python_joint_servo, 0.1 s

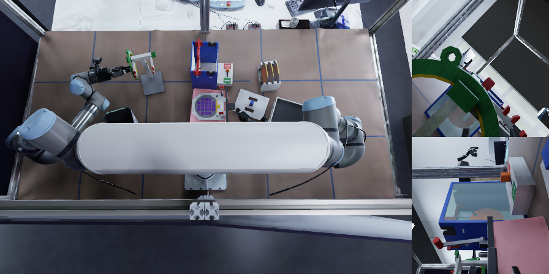R joints 2 -88 108 -156 -39 -90, 349 -205 110, 78 63 0, 0 1 -100, 43. L joints -62 -94 -87 -51 -241 91, 567 438 262, 23 -97 -2, -68 -18 71, 46. Camera -141 -15 1607, 21 1 -98, -1 -100 -1
right.servo_j([0.028, -1.543, 1.883, -2.718, -0.685, -1.572])
right.gripper.move(0.043)
left.servo_j([-1.088, -1.646, -1.518, -0.891, -4.205, 1.590])
left.gripper.move(0.046)

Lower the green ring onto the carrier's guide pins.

right.gripper.move(0.042)
left.servo_j([-1.083, -1.651, -1.517, -0.892, -4.214, 1.596])
